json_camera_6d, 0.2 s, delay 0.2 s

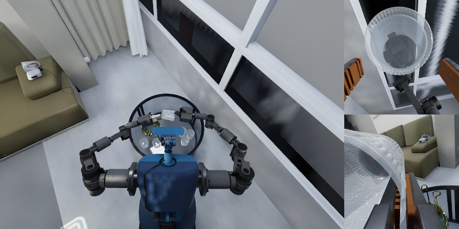R 8 -15 1235, -98 -13 12, 18 -67 72, 3. L -99 21 1210, 96 -27 1, -8 -33 -94, 68. Camera 1500, 2 -47 -88
{"right": {"position": [0.008, -0.015, 1.235], "rotation": [0.018, -0.728, -0.685, 0.175, -0.672, 0.719], "gripper": 0.003}, "left": {"position": [-0.099, 0.021, 1.210], "rotation": [-0.262, -0.901, 0.345, -0.084, -0.335, -0.939], "gripper": 0.068}}

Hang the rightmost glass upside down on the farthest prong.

{"right": {"position": [0.004, -0.015, 1.232], "rotation": [0.019, -0.727, -0.686, 0.169, -0.674, 0.719], "gripper": 0.000}, "left": {"position": [-0.077, 0.015, 1.212], "rotation": [-0.268, -0.899, 0.346, -0.081, -0.337, -0.938], "gripper": 0.068}}
